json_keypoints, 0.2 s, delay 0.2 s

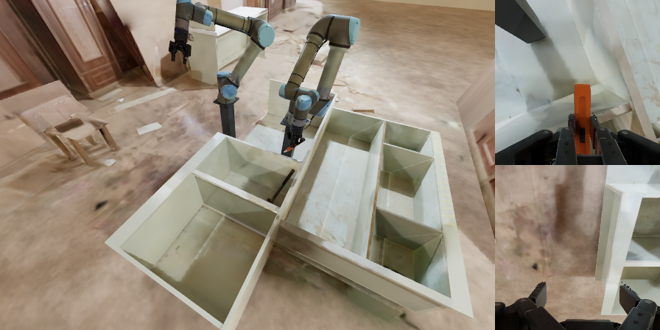R 371 -363 881, 48 1 -87, 1 100 2, 87. L 314 402 511, 0 0 -100, 37 93 0, 20. Camera 1253 590 1354, -58 -32 -75, -48 88 0
{"right": {"points": [312.8, -364.9, 985.6, 370.4, -416.7, 879.5, 371.4, -309.9, 881.6]}, "left": {"points": [313.0, 401.3, 630.6, 321.0, 420.0, 510.7, 306.2, 383.3, 510.5]}}

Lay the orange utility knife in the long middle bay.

{"right": {"points": [312.8, -364.9, 985.6, 370.4, -417.1, 879.6, 371.4, -309.5, 881.7]}, "left": {"points": [266.7, 526.8, 623.9, 270.9, 536.8, 504.0, 263.3, 517.9, 503.9]}}
